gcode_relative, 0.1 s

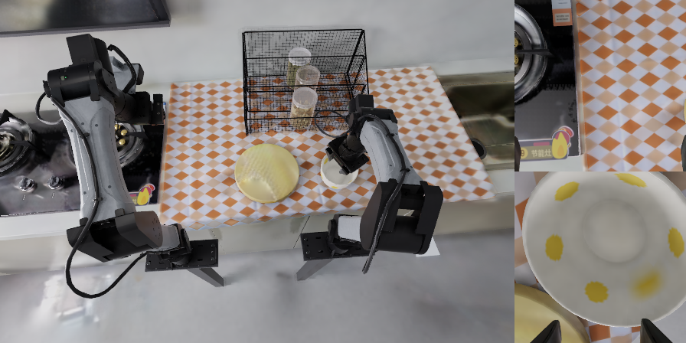R 214 -248 118, 12 8 -99, -85 -52 -14, 46. L 279 269 314, 48 -1 -88, -4 -100 0, 98. Camera -167 9 840, 46 -2 -89, -7 -100 -1

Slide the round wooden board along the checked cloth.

T1 G91 G1 X20.2 Y15.8 Z1.8 A-0.8 B0.9 C1.1 S51.6
